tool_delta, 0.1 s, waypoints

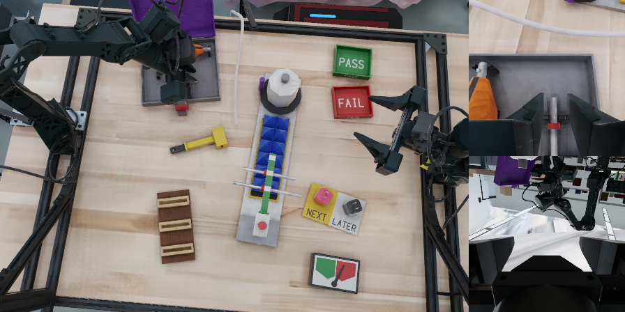R 276 771 292, -92 -3 40, -40 8 -91, 80. L -103 911 458, 59 81 5, 8 0 -100, 21. Camera 964, 0 97 26, 100 0 0

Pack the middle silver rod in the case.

R500500500500500500500 L506500492500501500501
